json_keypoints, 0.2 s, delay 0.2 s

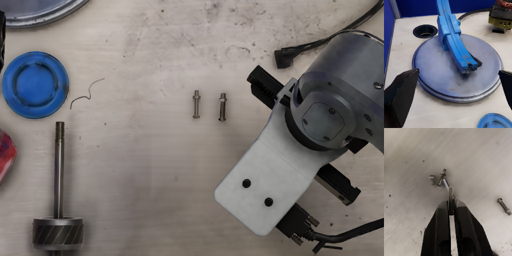R 178 -46 39, -30 21 -93, 62 78 -2, 3. L 286 224 92, 93 -22 -31, -22 -98 2, 82. Camera 172 -2 694, 5 4 -100, 5 -100 -4
{"right": {"points": [214.5, -71.6, 150.9, 171.0, -55.1, 39.6, 185.5, -37.0, 39.1]}, "left": {"points": [174.9, 249.3, 129.2, 274.7, 173.9, 92.7, 297.1, 273.2, 90.6]}}

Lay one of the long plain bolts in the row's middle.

{"right": {"points": [201.9, -96.0, 151.6, 182.0, -53.5, 40.6, 201.7, -49.8, 40.4]}, "left": {"points": [174.9, 249.3, 129.3, 274.7, 173.7, 93.0, 297.2, 273.0, 90.8]}}
